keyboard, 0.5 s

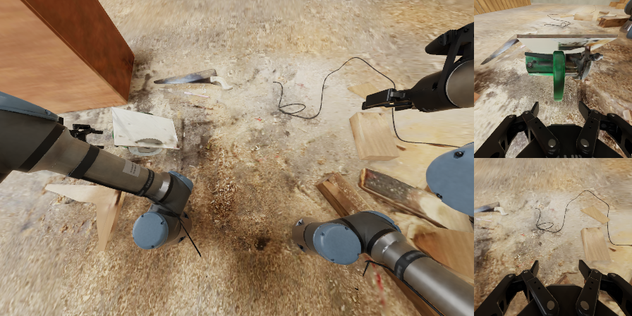R 392 349 283, 3 89 46, 100 0 -7, 87. L -685 650 349, 66 71 25, 36 0 -93, 87. Camera 765, -2 93 35, 100 2 0

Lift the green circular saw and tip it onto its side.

L> a1 r1
